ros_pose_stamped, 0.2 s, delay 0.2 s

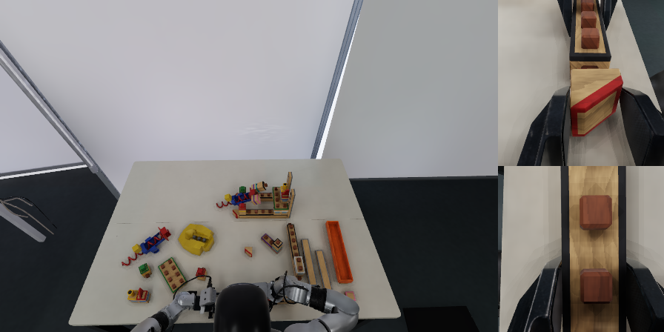R 174 -60 16, -3 51 -86, 100 4 -1, 31. L 167 49 24, 2 -96 -27, -100 -3 2, 31. Camera -64 -9 1015, 67 -3 -74, -4 -100 0
right_pose: {position: {x: 0.1737, y: -0.0600, z: 0.0161}, orientation: {x: -0.670, y: -0.694, z: -0.181, w: 0.193}}
right_gripper: {position: 0.0313}
left_pose: {position: {x: 0.1674, y: 0.0494, z: 0.0240}, orientation: {x: 0.577, y: -0.549, z: 0.428, w: 0.427}}
left_gripper: {position: 0.0308}

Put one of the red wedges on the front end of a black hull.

right_pose: {position: {x: 0.1716, y: -0.0608, z: 0.0122}, orientation: {x: -0.675, y: -0.690, z: -0.176, w: 0.194}}
right_gripper: {position: 0.0192}
left_pose: {position: {x: 0.1699, y: 0.0491, z: 0.0276}, orientation: {x: 0.572, y: -0.547, z: 0.436, w: 0.427}}
left_gripper: {position: 0.0186}
